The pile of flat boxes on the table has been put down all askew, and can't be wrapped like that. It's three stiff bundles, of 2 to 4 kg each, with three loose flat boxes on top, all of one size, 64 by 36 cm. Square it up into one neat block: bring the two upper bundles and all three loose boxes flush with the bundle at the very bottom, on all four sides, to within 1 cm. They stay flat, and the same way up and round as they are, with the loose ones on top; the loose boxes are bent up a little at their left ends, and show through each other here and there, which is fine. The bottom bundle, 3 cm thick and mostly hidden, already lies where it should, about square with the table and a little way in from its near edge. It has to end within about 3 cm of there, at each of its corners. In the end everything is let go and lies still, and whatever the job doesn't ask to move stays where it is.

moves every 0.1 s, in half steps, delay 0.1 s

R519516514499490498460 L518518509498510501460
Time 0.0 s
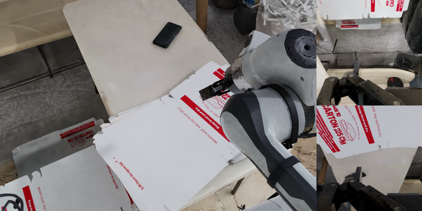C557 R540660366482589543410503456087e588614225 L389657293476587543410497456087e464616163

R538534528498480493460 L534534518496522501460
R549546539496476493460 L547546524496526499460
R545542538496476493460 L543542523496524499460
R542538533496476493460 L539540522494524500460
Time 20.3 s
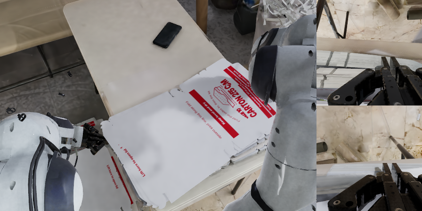C557 R615744422498600500539500408010e571610337 L452750373561574527453507588011e441614281

L528488519
L528488519
L529488521
L529488521
L529488521
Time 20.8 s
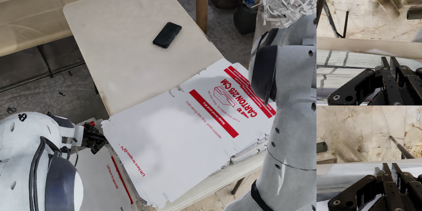C557 R615744422498600500539500408010e571610337 L452750373561574527453507588010e442614281

L528488519
L530488519
L530488519
L530488519
L500500500500500500500
L500500500
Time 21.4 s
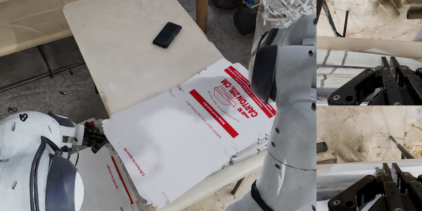C557 R615744422498600500539500408010e571610337 L452750374561574527453507588011e442615282

hold
hold
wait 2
L500502500501500496500
L500506500502502494500
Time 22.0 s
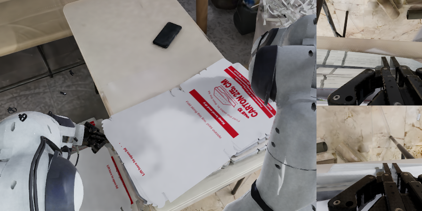C557 R615744422498600500539500408010e571610337 L452750374562574527454507588010e441615282

L504504501
L505502506
L508496509
L508496507
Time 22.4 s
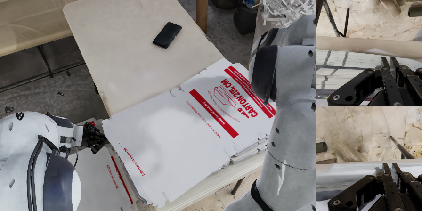C557 R615744422498600500539500408010e571610337 L452750374563573527454507589011e440615282

L512494510
L514492510
L516490511
L519488514
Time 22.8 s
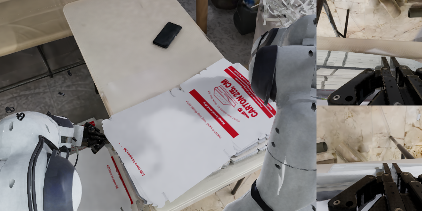C557 R615744422498600500539500408010e571610337 L452750374562574526454507589011e441615282

L521488514
L523486515
L524486517
L527486521
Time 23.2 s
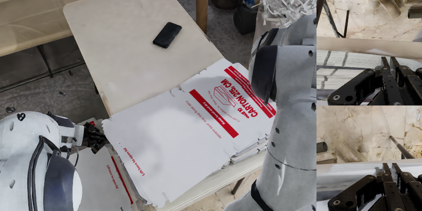C557 R615744422498600500539500408010e571610337 L452750374562574526454507589011e441615282

L529486523
L529486523
L531488524
L531490522
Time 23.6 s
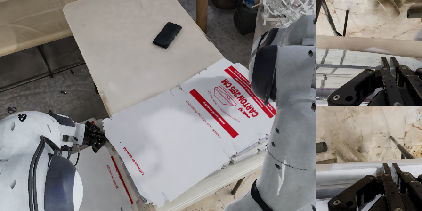C557 R615744422498600500539500408010e571610337 L453750375562574526454507589011e441615282

L531490522
L531490522
L533490522
L533490522
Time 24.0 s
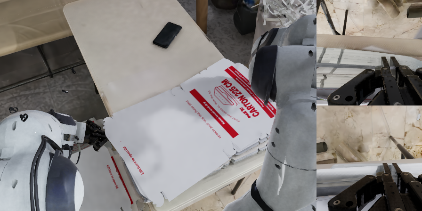C557 R615744422498600500539500408010e571610337 L454750376562574527454507589010e441616283

L532490518
L529490515
L524492511
L521496508
L515498505
L515498505
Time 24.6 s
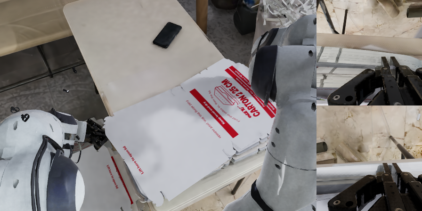C557 R615744422498600500539500408010e571610337 L454750377562574527454507588010e441616283

L515498505
L515498505
L515498505
L515498505
L515498505
L515498505
L515498505
L515498505
L515498505
L515498505
L515498505
L515498505
L515498505
R507486504 L487498494
R517472507 L461498482
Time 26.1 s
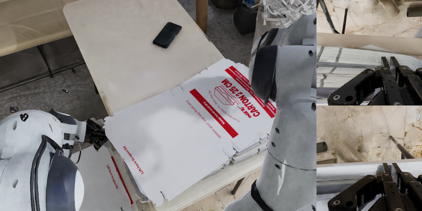C557 R615743422498600500539500408010e571609336 L454750377563573527454507589010e440615282

R515456506498508499500 L445486475496496499500
R508454502499514498500 L449470475493492502500
R491460510497520495500 L481444488488490507500
R481466515497524495500 L495436494485488508500
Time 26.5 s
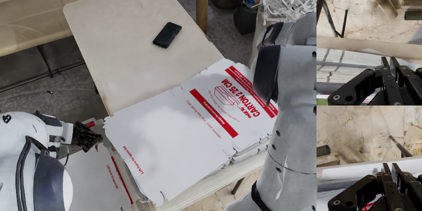C557 R616733424500600499527499404010e570607335 L445742373560576527448511585010e439610277

R474482524497526495500 L501430498485488508500
R471492527497526495500 L496432493487488509500
R469504528497526495500 L511448476487486509500
R468504530497526495500 L531462465485486508500
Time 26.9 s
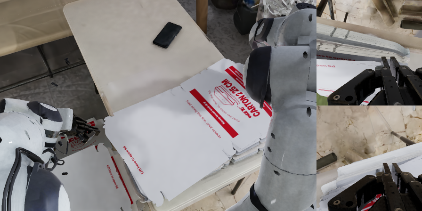C557 R610732429502600498510498401010e566608335 L445729372554580525441515579010e441603269

R471502529497526495500 L546490451485486508500
R471500529497526495500 L546500451487486509500
R470502531497526495500e489516516 L546506449487486509500
R468502530499528496500e489518516 L548504450487486509500
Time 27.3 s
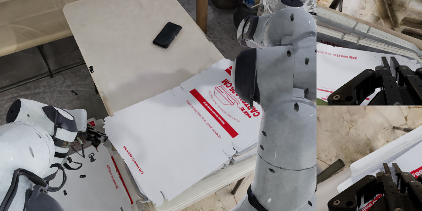C557 R602732435504600496490496401010e562611339 L455728362547585522432519571010e445597260

R471502529499528496500 L548502451487486509500
R468502530497526495500 L546504449488486507500
R466504532497526495500 L548502451486488506500
R468502532497526495500 L548502451485488508500
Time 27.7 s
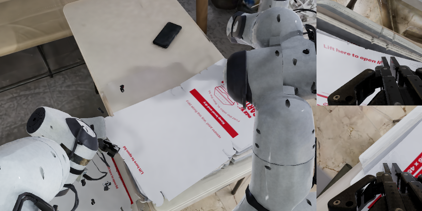C557 R594732442506600494468496405010e558616342 L467729350541590517424523561010e447594252

R471502529497526497500 L547502453487486509500
R470500531497526497500 L550504452487486509500
R470502533499526496500 L548504450487486509500
R468502530499526496500 L547502453487486509500
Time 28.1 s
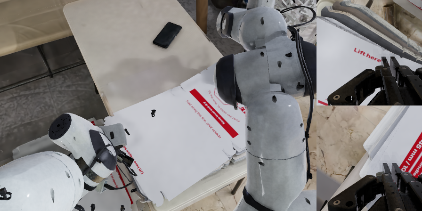C557 R587732448507599491450496413010e554621346 L478730340534593512417524550010e449592247

R466502530497528495500 L548502451488486507500
R468502530497528495500 L548502451488486507500
R470502533497526495500 L547502453487486509500
R468504530499526496500 L548502451487486509500
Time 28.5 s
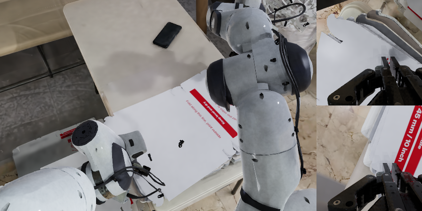C557 R579733454508599488434497425010e552628350 L489730330528596506411524539010e450591243

R470502531497526497500 L548504451487486509500
R468502530497526497500 L548504451487486509500
R470502533497526495500 L550502452487486509500
R470502533499526496500 L550500452488486507500
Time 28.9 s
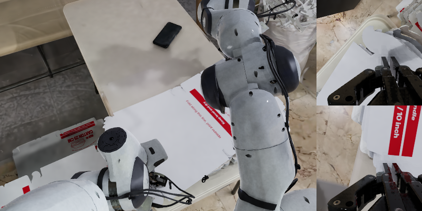C557 R573733459508599486422497438010e551635354 L498731321523597500407522529010e452590241

R471502529499524498500 L542502456488488507500
R478502525499520498500 L535502465490490505500
R486500521499518498500 L529502473492492506500
R492502512499510498500 L517500486495494503500
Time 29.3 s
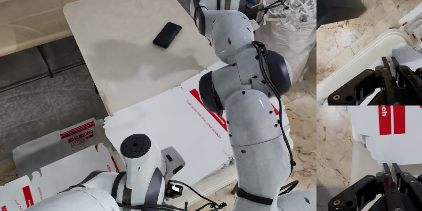C557 R566733464508598484413499451010e551644357 L507731312520598495404520520010e453590239

R493502510498508499500 L514500489495496503500
R493502510500508500500 L512502489495496503500
R492502512500508500500 L517502486495496503500
R495502509501508498500 L514504489
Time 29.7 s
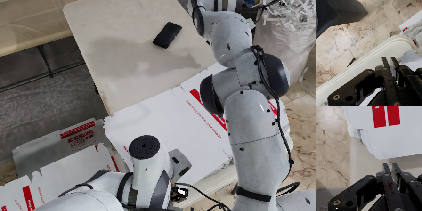C557 R565733466508598483410499455010e552648359 L509731310519598493404520517010e454590239

R496502507498506499500 L509504490497496503500
R496502507500506500500 L509502490497496503500
R496502507500506500500 L511502491497496503500
R496502507500506500500 L510502493
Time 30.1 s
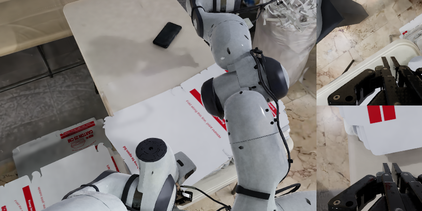C557 R563734467507598483409500459010e554652360 L512731308518598492403519515010e454590239

R496500505 L506502495
R503502503
R506502502
hold
